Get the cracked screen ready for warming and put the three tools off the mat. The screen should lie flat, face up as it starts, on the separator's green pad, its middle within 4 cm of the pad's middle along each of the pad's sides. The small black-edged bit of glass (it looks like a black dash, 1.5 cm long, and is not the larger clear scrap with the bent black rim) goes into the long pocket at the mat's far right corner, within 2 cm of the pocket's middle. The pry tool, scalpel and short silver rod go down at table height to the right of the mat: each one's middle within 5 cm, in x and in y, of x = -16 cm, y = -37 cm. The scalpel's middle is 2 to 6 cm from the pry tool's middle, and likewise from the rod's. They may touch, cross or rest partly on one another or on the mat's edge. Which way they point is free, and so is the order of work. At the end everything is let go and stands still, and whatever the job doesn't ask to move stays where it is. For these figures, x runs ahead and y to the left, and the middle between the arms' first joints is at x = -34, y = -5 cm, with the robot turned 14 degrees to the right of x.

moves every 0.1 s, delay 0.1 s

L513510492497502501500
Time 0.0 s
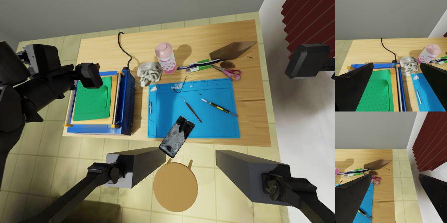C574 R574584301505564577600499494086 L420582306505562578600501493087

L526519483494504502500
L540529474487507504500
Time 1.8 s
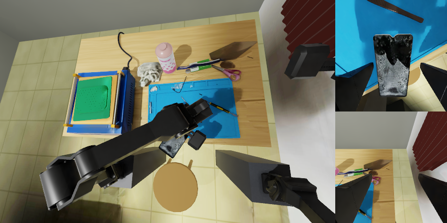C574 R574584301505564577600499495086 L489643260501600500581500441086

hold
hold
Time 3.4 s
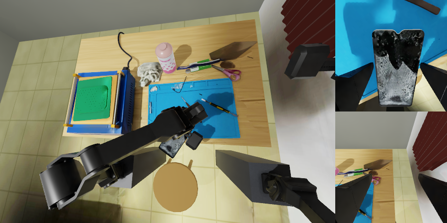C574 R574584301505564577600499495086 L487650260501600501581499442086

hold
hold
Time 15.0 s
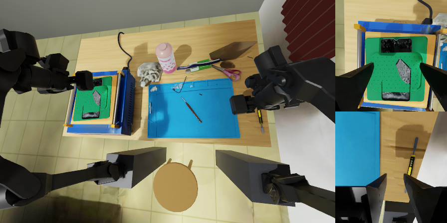C574 R557637279502600497600498510030 L396607301495597525600504503085

R431500508500478501500
R431500507500478500500
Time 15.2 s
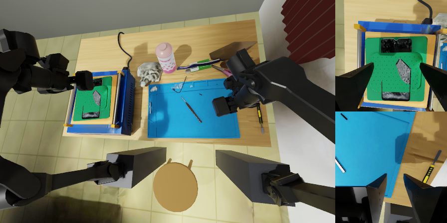C574 R542637280503600498597498524030 L396607301495597525600504503085

R431500507500479500500
R433505507500483500500
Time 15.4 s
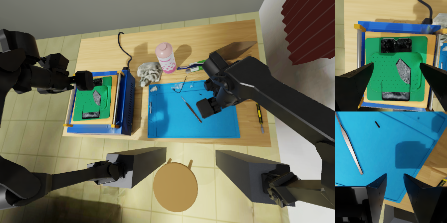C574 R529638282502600498592499538030 L396607301495597525600504503085

R435510507500486500500
R451517506500492500500
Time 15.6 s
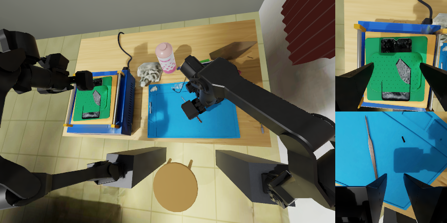C574 R512639284503600498585499552030 L396607301495597525600504503085

R466522504
R484515503
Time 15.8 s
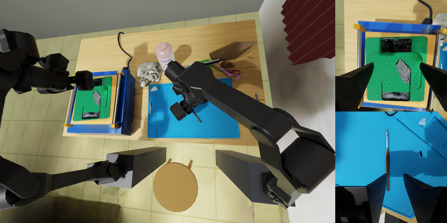C574 R503643285503600498583498556030 L396607301495597525600504503085

R494504501
hold
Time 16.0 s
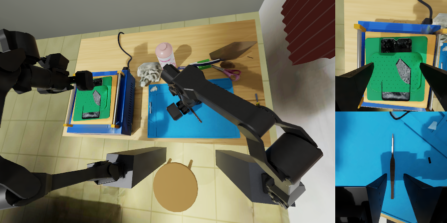C574 R500646285503600498583498556030 L396607301495597525600504503085

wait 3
R499507497
R498514495
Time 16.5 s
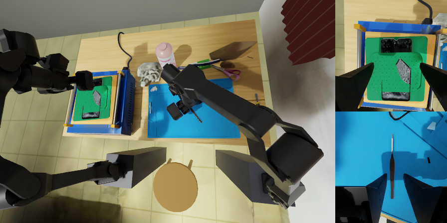C574 R500646285503600498583498556030 L396607301495597525600504503085

R498514496500500500490
R499511499500500500490
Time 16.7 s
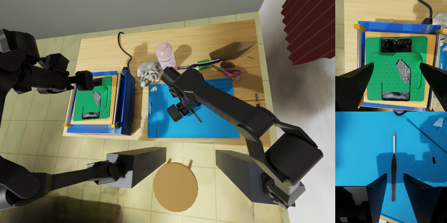C574 R500649284503600498583498556025 L396607301495597525600504503085

R500506500
R500504500
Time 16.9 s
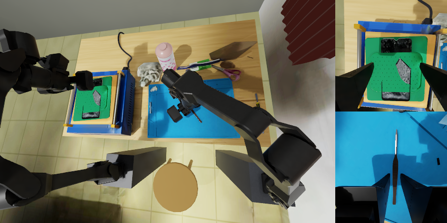C574 R499650284503600498583498556018 L396607301495597525600504503085

R500501500500500500478
R500500500500500500479
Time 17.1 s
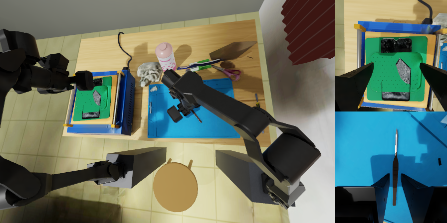C574 R499651284503600498583499556014 L396607301495597525600504503085

R500500500500500500492
R500500500500500500492
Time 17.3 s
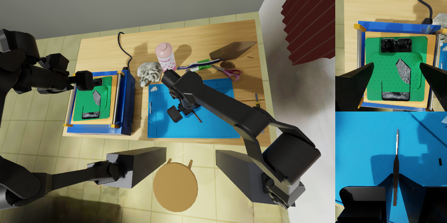C574 R499651284503600498583499556007 L396607301495597525600504503085

R500500500500500500492
hold
R501486499
R502473499
R524470496500503500492
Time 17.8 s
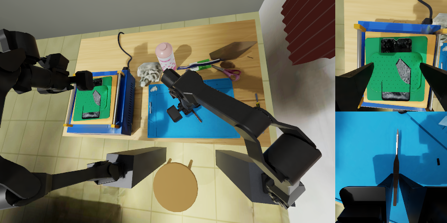C574 R499648284503600498583499556007 L396607301495597525600504503085

R547476492500507500492
R563488488500516500492
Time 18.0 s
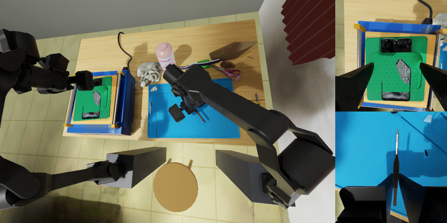C574 R505642283503600498584499554007 L396607301495597525600504503085

R568497486501522500492
R570502486500526500492
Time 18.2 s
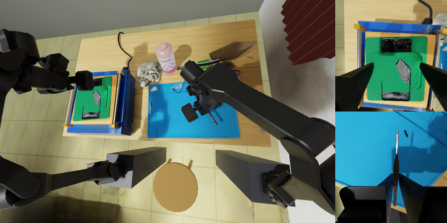C574 R519640280503600498590499543007 L396607301495597525600504503085

R570502485500527500492
R569501486500525500492
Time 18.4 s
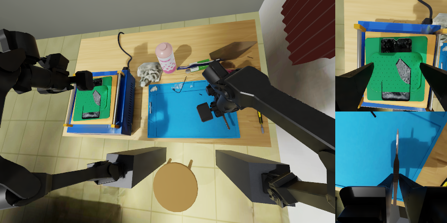C574 R533640277503600498597498526007 L396607301495597525600504503085

R569501486500521500492
R558514488500511500492
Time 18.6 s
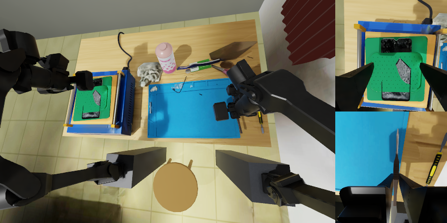C574 R547640274502600497600498509007 L396607301495597525600504503085

R546526490500504500492
R523529495
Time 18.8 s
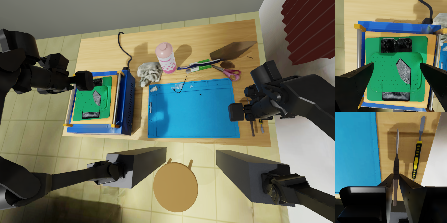C574 R556642272502600497600498502007 L396607301495597525600504503085

R508524499
R499515500
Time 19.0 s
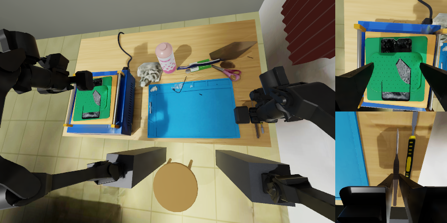C574 R562649270502600497600498503007 L396607301495597525600504503085

R500507500
R500502501
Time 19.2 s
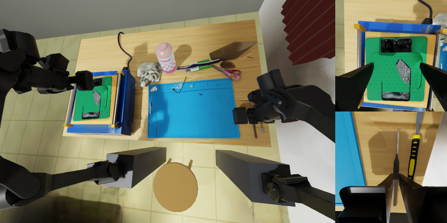C574 R562652270502600497600498503007 L396607301495597525600504503085

hold
hold
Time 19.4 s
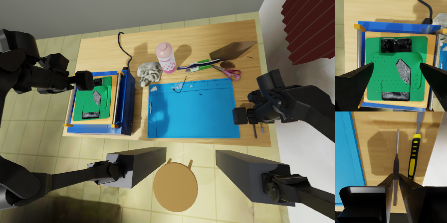C574 R562652270502600497600498502007 L396607301495597525600504503085

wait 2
R499500500500500500514
R499499501501500500511
R499485501500500500511
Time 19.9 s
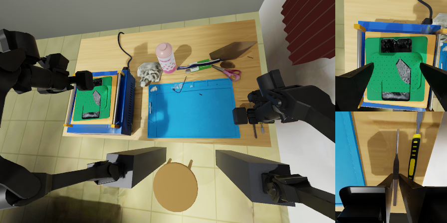C574 R562652270502600497600498502008 L396607301495597525600504503085

R499472500
R483462510500504500510
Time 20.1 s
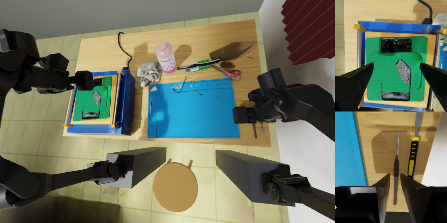C574 R562649271502600497600498503018 L396607301495597525600504503085

R467460519500509500510
R449475530501517500500
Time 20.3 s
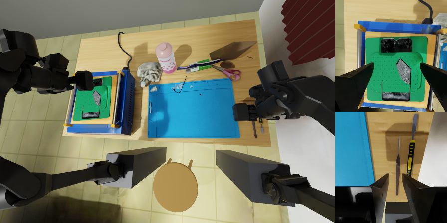C574 R557641273502600497600498499027 L396607301495597525600504503085

R442491534501524500500
R437500536501527500500
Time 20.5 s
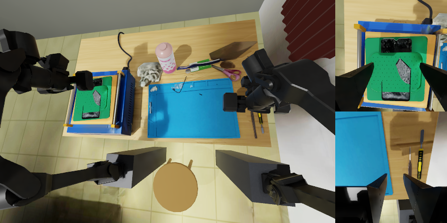C574 R547637279502600497599497486029 L396607301495597525600504503085

R437499537501527501500
R438505536500524501500
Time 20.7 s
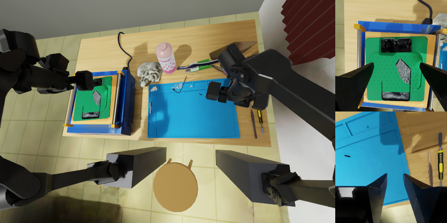C574 R534638287502600498595498468029 L396607301495597525600504503085

R440509535500521500500
R454517526500512500500
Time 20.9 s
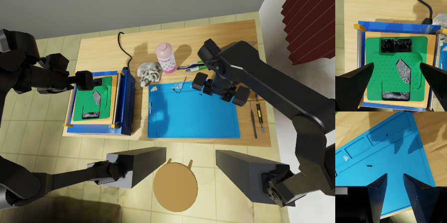C574 R525638292502600498590498456029 L396607301495597525600504503085

R468523519500504500500
R485515510
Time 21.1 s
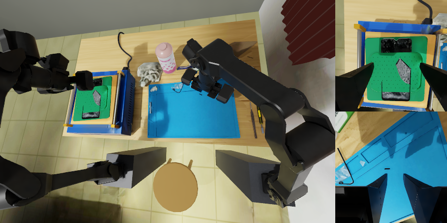C574 R513643299502600498585497447029 L396607301495597525600504503085

R495504503
hold
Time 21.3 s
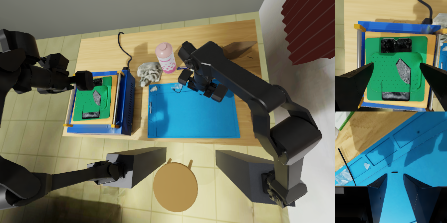C574 R511646300502600497585497447029 L396607301495597525600504503085

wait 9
R500507499500499499500
R500513498500498499500
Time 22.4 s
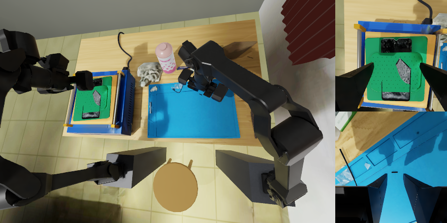C574 R511646301502600497585497447029 L396607301495597525600504503085

R499514498500498499494
R499510500500499500494
